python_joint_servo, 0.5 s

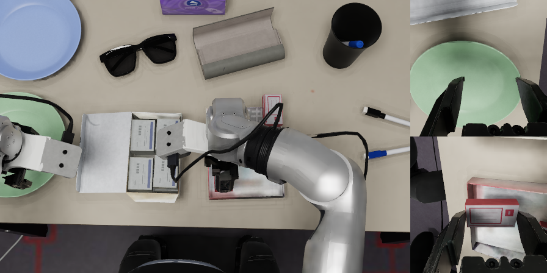R joints -100 -26 96 16 45 55 65, 244 -36 50, -27 -2 -96, 96 5 -27, 52. L joints -97 91 -102 -1 -14 5 -71, 247 272 79, -1 0 -100, -99 17 1, 57. Camera 94 -10 905, 24 1 -97, 3 -100 0
right.servo_j([-1.737, -0.452, 1.670, 0.276, 0.783, 0.955, 1.136])
right.gripper.move(0.052)
left.servo_j([-1.685, 1.585, -1.784, -0.018, -0.252, 0.091, -1.245])
left.gripper.move(0.057)

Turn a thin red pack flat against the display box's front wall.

right.servo_j([-1.728, -0.441, 1.674, 0.295, 0.773, 0.945, 1.127])
right.gripper.move(0.038)
